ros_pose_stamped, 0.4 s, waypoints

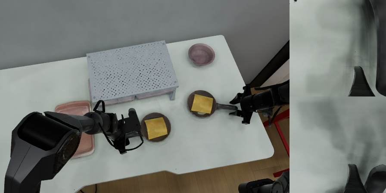R 322 -385 29, 22 29 -93, -93 34 -12, 42. L 287 66 29, 1 -20 -98, -99 -15 2, 43. Camera 63 28 859, 41 -8 -91, -19 -98 0
right_pose: {position: {x: 0.3223, y: -0.3848, z: 0.0287}, orientation: {x: -0.571, y: 0.799, z: 0.056, w: 0.179}}
right_gripper: {position: 0.0423}
left_pose: {position: {x: 0.2869, y: 0.0665, z: 0.0295}, orientation: {x: 0.754, y: -0.649, z: 0.068, w: 0.074}}
left_gripper: {position: 0.0432}

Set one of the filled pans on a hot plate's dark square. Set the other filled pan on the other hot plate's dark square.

right_pose: {position: {x: 0.3229, y: -0.3853, z: 0.0283}, orientation: {x: -0.572, y: 0.800, z: 0.052, w: 0.177}}
right_gripper: {position: 0.0000}
left_pose: {position: {x: 0.2884, y: 0.0642, z: 0.0299}, orientation: {x: 0.754, y: -0.649, z: 0.071, w: 0.074}}
left_gripper: {position: 0.0000}
